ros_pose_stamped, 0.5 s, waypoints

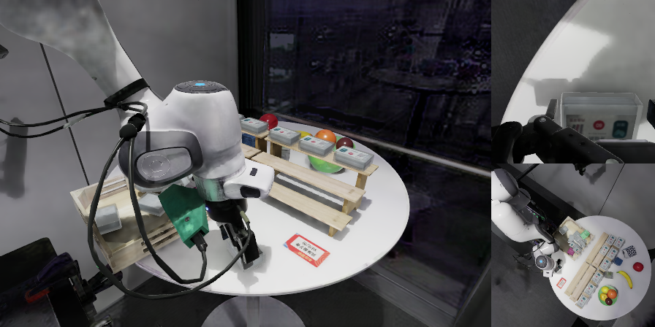R 461 -180 21, 11 -4 -99, 25 97 -1, 83. Camera 200 -490 453, 60 64 -49, 73 -69 -1
pose: {position: {x: 0.4606, y: -0.1800, z: 0.0213}, orientation: {x: 0.123, y: 0.991, z: -0.012, w: 0.058}}
gripper: {position: 0.0833}

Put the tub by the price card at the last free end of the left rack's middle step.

pose: {position: {x: 0.4720, y: -0.1833, z: 0.0102}, orientation: {x: 0.119, y: 0.991, z: -0.006, w: 0.063}}
gripper: {position: 0.0838}
